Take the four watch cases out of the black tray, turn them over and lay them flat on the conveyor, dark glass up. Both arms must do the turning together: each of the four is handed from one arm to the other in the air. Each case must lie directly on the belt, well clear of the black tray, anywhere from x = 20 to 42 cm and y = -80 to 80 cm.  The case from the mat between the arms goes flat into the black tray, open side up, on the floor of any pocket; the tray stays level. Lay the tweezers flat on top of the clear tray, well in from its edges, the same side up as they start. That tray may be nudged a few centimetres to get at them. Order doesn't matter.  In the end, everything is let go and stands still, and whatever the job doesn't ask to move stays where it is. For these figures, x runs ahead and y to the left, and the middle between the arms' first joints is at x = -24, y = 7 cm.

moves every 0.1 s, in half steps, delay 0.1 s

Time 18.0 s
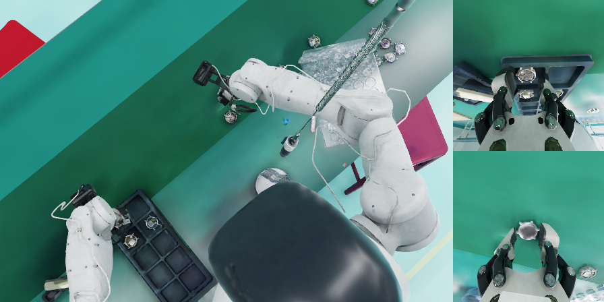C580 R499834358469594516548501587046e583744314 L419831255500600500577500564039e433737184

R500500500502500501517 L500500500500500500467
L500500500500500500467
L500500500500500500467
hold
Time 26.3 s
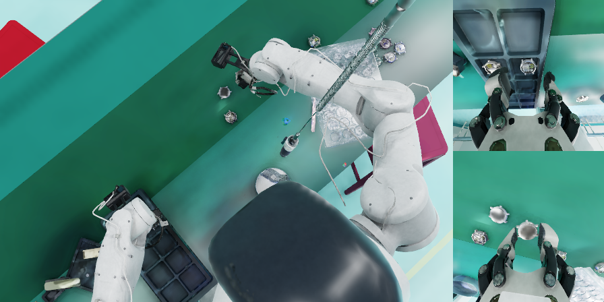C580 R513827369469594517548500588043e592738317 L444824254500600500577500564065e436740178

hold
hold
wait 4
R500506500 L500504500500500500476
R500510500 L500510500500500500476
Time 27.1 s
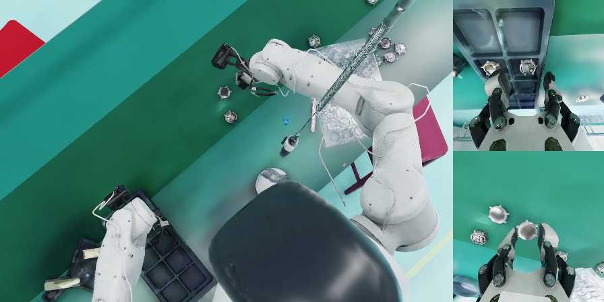C580 R513828369469594517548500588043e592738317 L445825254500600500577500564061e436740179

R500514500 L501512498500500500485
R500514500 L501512498
R500514500 L500512500
R501514498 L502514501
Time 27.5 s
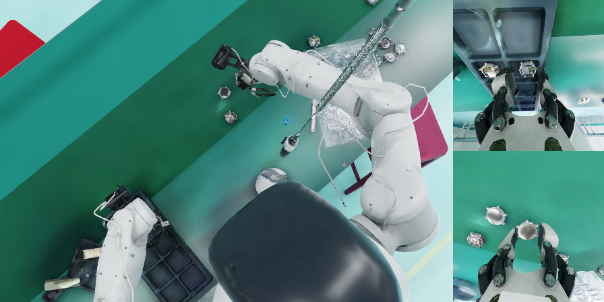C580 R513830369469594517548500588043e591739317 L445827254500600500577500564042e437741179

R500516497 L500514500
R500510497 L501508498
R498508499 L501508498
R500510500 L500510500
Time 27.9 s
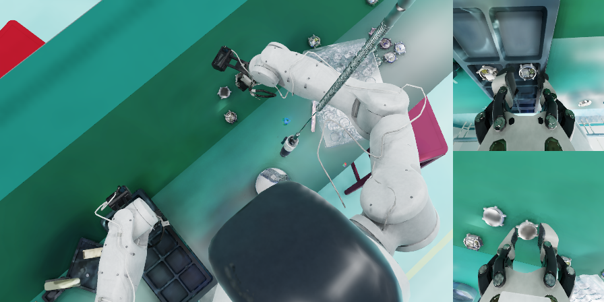C580 R513832369470594517548500588043e590740317 L445829254500600500577500564042e438742179

R500508500 L498512499
R500504500 L500510497
L500506497
hold
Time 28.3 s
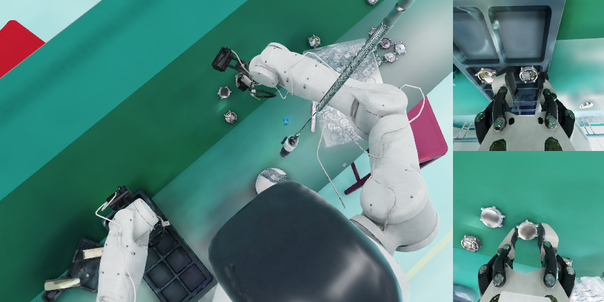C580 R513833369470594517548500588043e590740316 L444831254500600500577500564042e438743179

hold
hold
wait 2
R500500500500500500522 L500500500500500500460
R500500500500500500522 L500500500500500500460
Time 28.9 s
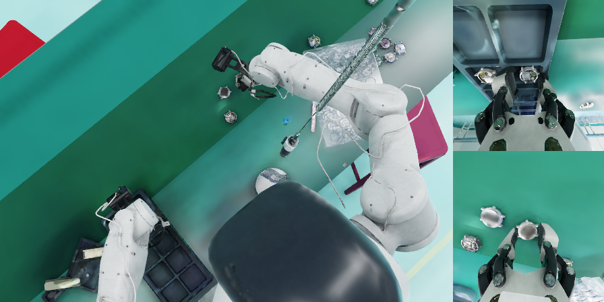C580 R513834369470594517548500588043e589740316 L444831254500600500577500564038e438743179

R500500500500500500520 L500502500500500500467
L500502500500500500467
L500500500500500500467
hold
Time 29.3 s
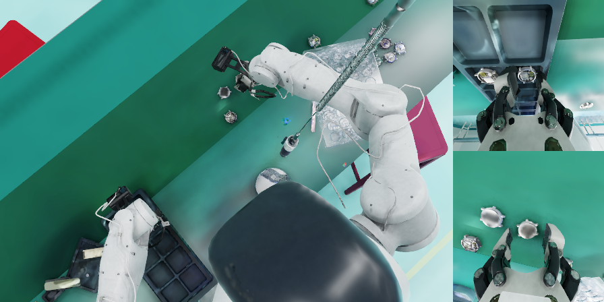C580 R513834369470594517548500588064e590740316 L444831254500600500577500564034e438743179

hold
R500498500
R500494500 L500496500
R498478499 L500486500
R500462500497500500500 L500476500
R495442496491502508500 L501460508504504501490
R492430491485504513500 L505450516510506500490
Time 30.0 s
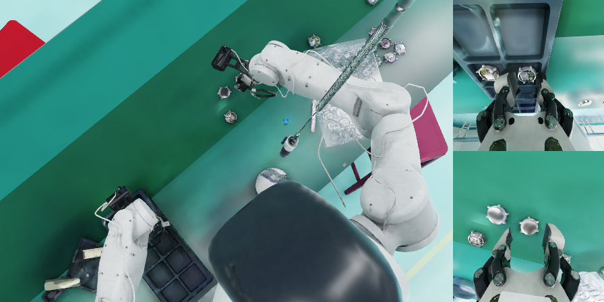C580 R513829368469594515548502588064e592738317 L445828254500600501577499564034e437742178

R488428480474504520500 L517442541526516500490
R484430472464506527500 L527436559538526499490
R485432471460508529500 L544432577550534498490
R486436469458508531500 L549432586558538497490
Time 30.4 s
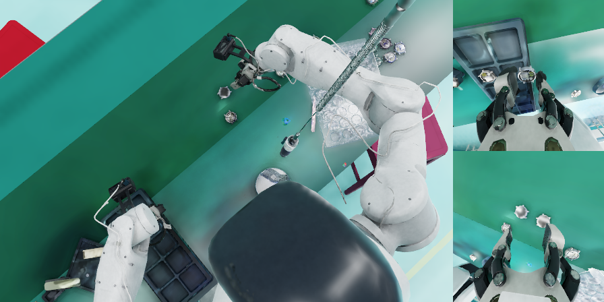C580 R509814362454589496548529583064e597735318 L449817264502598522585487550034e436740174

R485436468457508532500 L553430589561540497490
R486438469455510531500 L551432588560540498490
R487438467455510531500 L553432589562540498490e517516488
R486438466455508531500 L550432589562540498490e520520500
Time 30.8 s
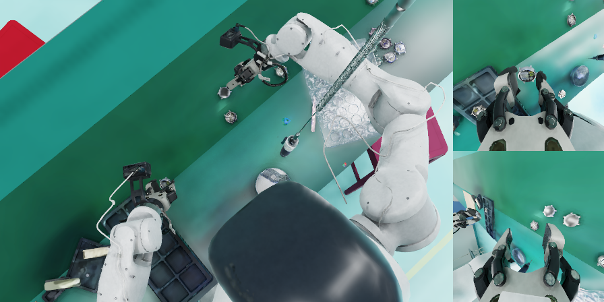C580 R505800354434570473541564565064e599736317 L460802283516578560595471513034e438741169

R484440465455508531500e499522484 L548436588561540497490
R481440465455508531500e498524483 L547434590560540498490
R483438464455508531500 L546434591560540498490
R484438465455508531500 L547434592560540498490
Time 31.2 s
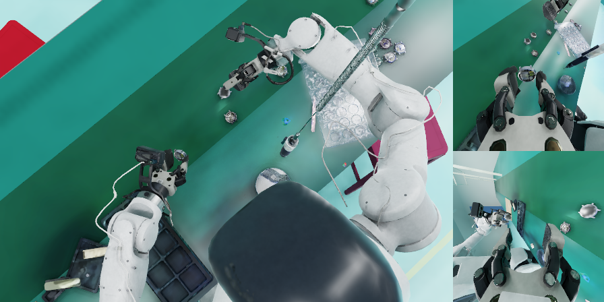C580 R501787347419541458525589538064e599739315 L471788302540544580591473470034e441744174

R484442462457506530500 L546438591557538499490
R482446461460506529500 L546438591557538499490
R478458460467504523500 L541452580544530499490e530498617
R475468460475502516500 L538464572533522500490
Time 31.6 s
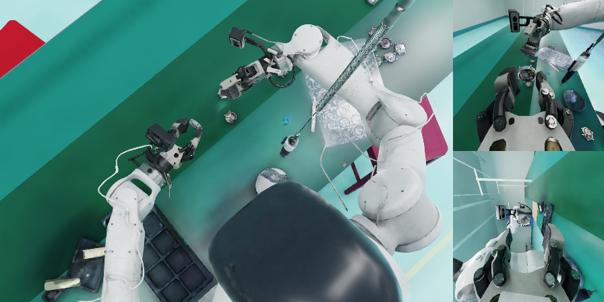C580 R497774340411509455506599509064e600744311 L482774319563509577578492438034e445747193

R473480464487502510500 L531480555518512499490
R473492466495502504500 L525490542507504501490
R481498475e506496502 L516498525
R489500484e504494505 L512498514
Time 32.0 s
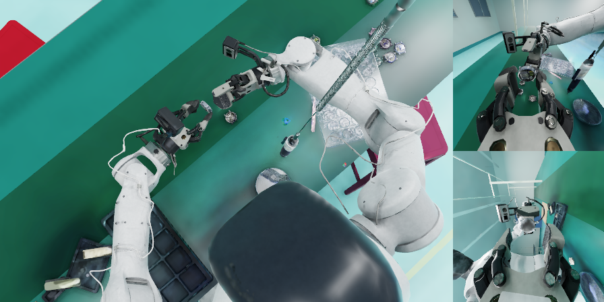C580 R491771333410500456500600500064e600746308 L488771329569500573573500431034e450745208

R498500493 L504500508e493490509
R498496499 Le491490505
hold
hold
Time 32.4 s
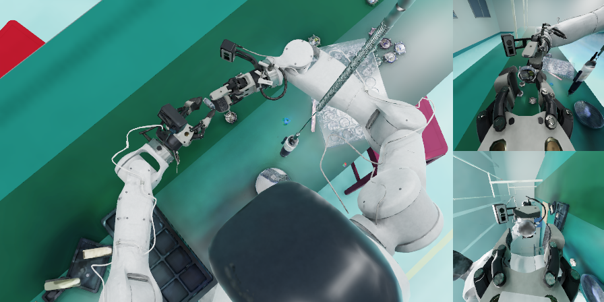C580 R490771331410500456500600500064e601746308 L489771330569500572572500431034e450744210

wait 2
R498498496
R495498491
R490500487
R491502485
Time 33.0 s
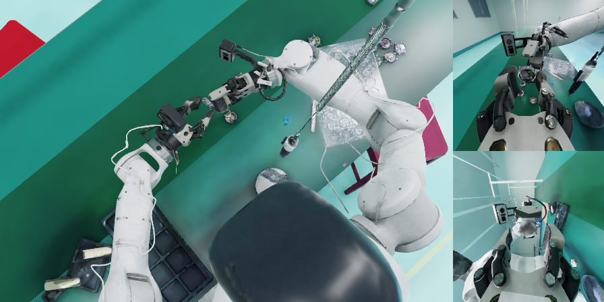C580 R489770331410500456500600500064e601746308 L489770331569500573573500431034e450744210

R495502491499498502460
R499502494499498502460 Le492492501
R500502497500500500460 Le492492501
R498500499500500500460
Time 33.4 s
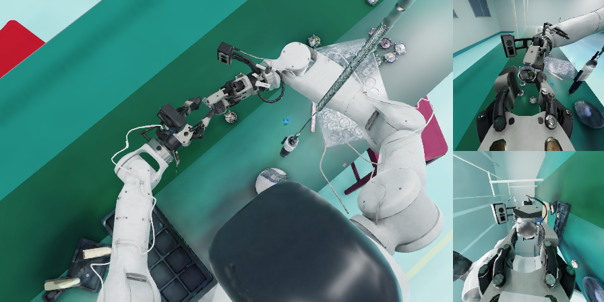C580 R488771329410500456500600500042e600746308 L489771331569500573573500431034e449743210

R501500498500500500460
R501502498500500500460
L501498498500500500532
L501498498500500500532
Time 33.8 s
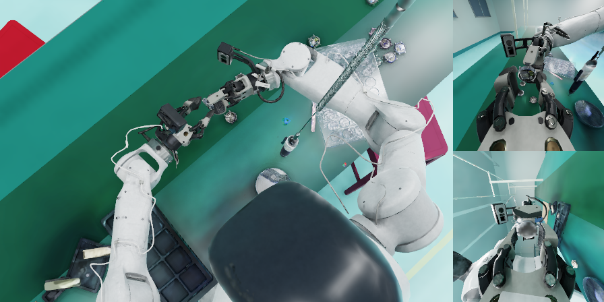C580 R488771329410500456500600500042e600746308 L489771331569500573573500431035e449743210

L500500500500500500528
L497504500500500500510
hold
hold
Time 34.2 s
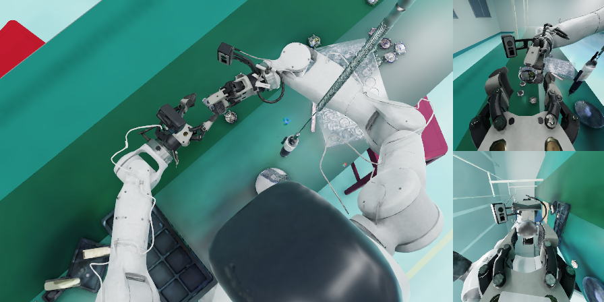C580 R488771329410500456500600500042e600746308 L489770331569500573573500431065e448743210

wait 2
R502500501 L500500497
R502500504 L498500496
R510500513 L487502485
R518500522 L477502474499500502500
R527508536509500495490 L462512455492500507500
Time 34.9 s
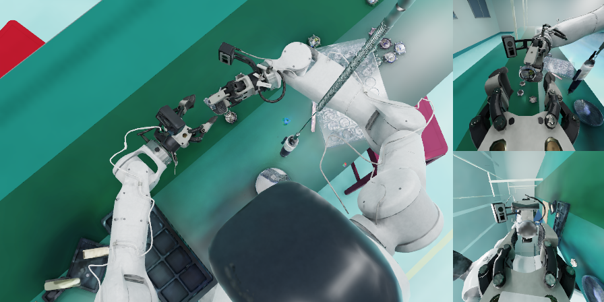C580 R490771330411500455500600500042e600746308 L488770329569500572572501431065e447742208

R534518544516498489490 L451520439487500513500
R538534555529496479490 L438536417476500524500e437472421
R540548559536496473490 L435546404470502532500e432460414
R541554565545494469490 L432554392464504540500
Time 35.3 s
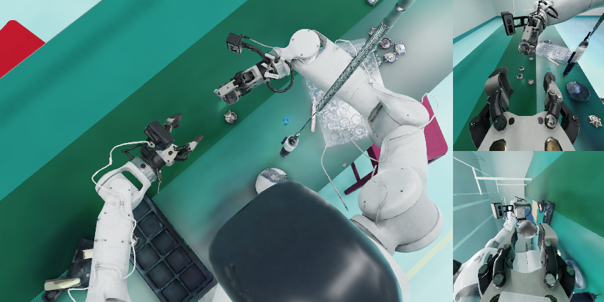C580 R497777339412517455511598515042e601742311 L477777315568519571572501431065e438739195

R542560563547492466490 L432556389463504542500
R541558565549492467490 L430556388461504543500
R540558566549494467490 L430558388460504542500
R541558565547494466490 L432556389460504542500
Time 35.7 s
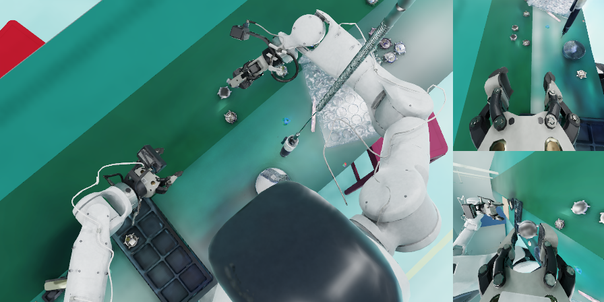C580 R506791351423552462532582548042e601736316 L463790292558558558570502428065e428729181

R541558562547492466490 L432556389461504543500
R541558562549492467490 L429556389461504543500
R541558562549492467490 L429558389461504541500
R542560560547492466490 L431558390461504541500
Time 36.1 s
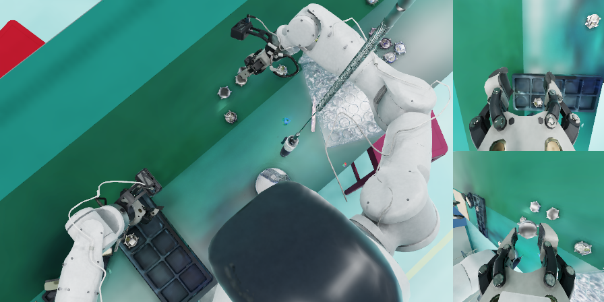C580 R515805365442579482546550573042e601733319 L448802269536587535567502426065e424722173

R540560559547492466490 L432558389460502542500
R535560553542492469490 L440558401465502539500
R528562545536492473490 L446560410469504534500
R519558530523496483490 L465558437478502521500
